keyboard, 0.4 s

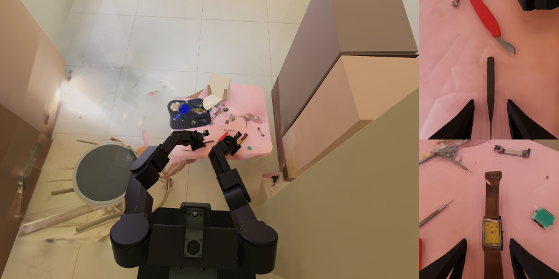R 183 1319 564, 55 68 49, 66 2 -75, 50. L -11 1319 563, 59 79 17, 28 0 -96, 38. Camera 1332, 2 91 41, 100 -2 0

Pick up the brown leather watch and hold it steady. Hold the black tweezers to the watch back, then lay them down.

R> a1 r1 x3 L> r1 w2 x3
